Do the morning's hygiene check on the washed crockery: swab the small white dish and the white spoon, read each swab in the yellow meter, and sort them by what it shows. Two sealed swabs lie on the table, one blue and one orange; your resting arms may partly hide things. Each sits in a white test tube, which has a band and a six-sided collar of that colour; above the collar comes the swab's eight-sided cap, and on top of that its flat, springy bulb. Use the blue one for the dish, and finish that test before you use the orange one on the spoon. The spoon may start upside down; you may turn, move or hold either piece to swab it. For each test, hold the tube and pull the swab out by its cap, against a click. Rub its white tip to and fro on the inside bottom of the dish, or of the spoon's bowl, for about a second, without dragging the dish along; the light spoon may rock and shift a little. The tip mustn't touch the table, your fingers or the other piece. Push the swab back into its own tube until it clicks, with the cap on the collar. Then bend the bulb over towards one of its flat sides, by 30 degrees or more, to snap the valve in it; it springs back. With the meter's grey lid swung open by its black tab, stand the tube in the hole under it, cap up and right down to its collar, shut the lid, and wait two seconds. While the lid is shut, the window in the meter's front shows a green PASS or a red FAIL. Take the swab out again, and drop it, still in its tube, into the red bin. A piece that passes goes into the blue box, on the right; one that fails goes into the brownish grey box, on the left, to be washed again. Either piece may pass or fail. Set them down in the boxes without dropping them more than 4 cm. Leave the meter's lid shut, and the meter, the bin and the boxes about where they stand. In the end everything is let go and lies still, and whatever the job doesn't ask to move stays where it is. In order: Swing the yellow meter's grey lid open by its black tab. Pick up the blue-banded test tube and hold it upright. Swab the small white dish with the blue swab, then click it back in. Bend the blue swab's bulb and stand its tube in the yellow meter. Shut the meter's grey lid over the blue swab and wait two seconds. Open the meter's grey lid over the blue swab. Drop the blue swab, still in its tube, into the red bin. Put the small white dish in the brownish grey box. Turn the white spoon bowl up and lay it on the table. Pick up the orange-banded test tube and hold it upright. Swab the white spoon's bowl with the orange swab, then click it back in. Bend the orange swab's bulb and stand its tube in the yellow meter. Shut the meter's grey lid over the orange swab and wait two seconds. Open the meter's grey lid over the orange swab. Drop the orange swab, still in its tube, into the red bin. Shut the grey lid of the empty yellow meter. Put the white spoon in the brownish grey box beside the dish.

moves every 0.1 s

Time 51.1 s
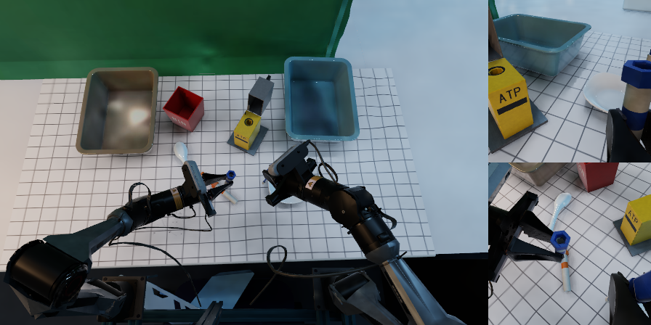C571 R515669297444567549574514566015 L490689297588525540541501409016

R536527497502516494490 L499504498
R528520498502512495490 L499504498
R528519498502512495490 L499504498
R529519498502512495490 L499504498
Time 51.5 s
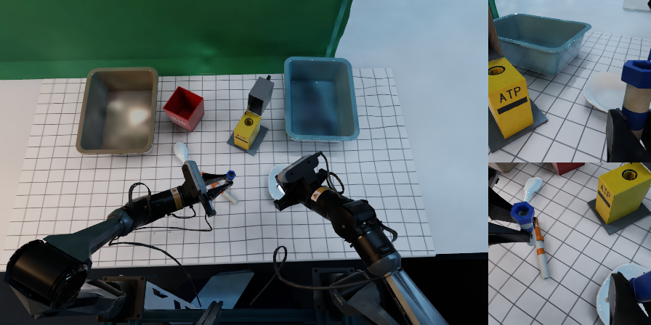C571 R523677296455570556582509556015 L490689297588525540541501409016

R530520498502513495490 L499503498
R527518498502511496490 L499504498
R520511499503508497490 L499504498
R517508500503507498490 L499504497
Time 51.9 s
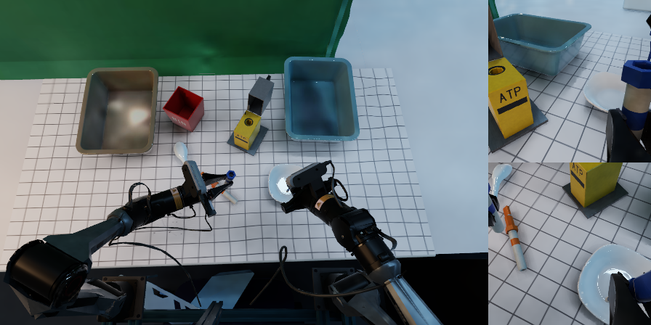C571 R530683295464572560588505547015 L490689297588525540541501409016

R515506500503506498490 L499503497
R514506500502506498490 L499504497
R512506499502505498490 L499504498
R512505499502504498490 L499503498
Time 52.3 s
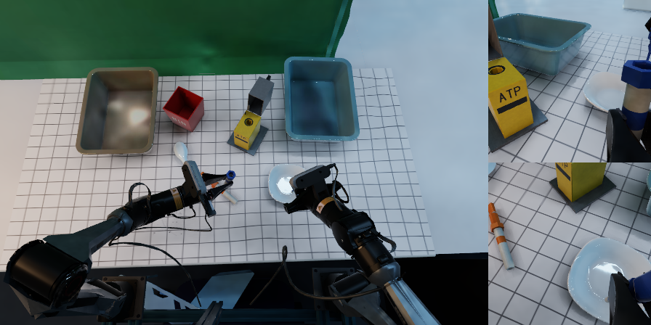C571 R534685295469572562591503542015 L490689297588525540541501409016

R511504499502504498490 L499503498
R510504499502504499490 L499503498
R510504499502504499490 L499503498
R507502500502503499490 L499503498
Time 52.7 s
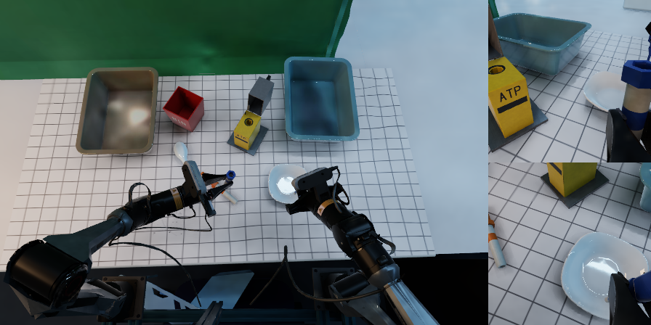C571 R536687295472573563592501539015 L490689297588525540542501409016

R506500500502502499490 L499503498
R504499500 L500502498
R503499500 L500501498
R503499500
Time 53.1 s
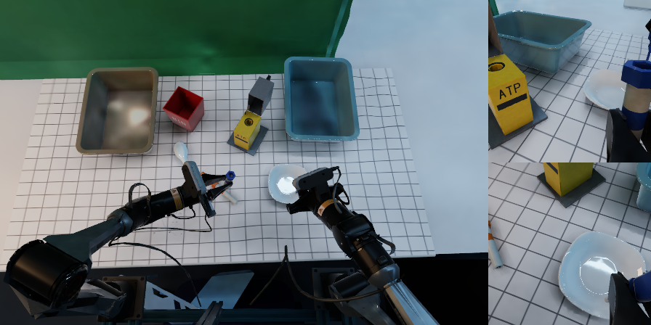C571 R536687295473573563592501538015 L490690296588526540542500409016

R503499500
R503499500
R503499500
R503499500
R503499500
R502499500
R502499500
hold
